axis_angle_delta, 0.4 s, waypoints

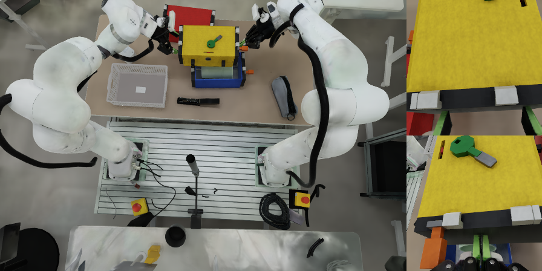R 472 -175 205, -16 76 -63, 97 0 -25, 0. L 465 118 199, 1 -66 -75, -100 -1 0, 78. Camera -173 -29 1164, 22 1 -98, 4 -100 0

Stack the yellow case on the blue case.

right position: -4.2 -1.0 0.2; rotation: 0.47 0.35 0.81 2.2; gripper: 0.0
left position: -4.8 -4.5 0.5; rotation: -0.67 0.11 0.74 1.8; gripper: 7.7
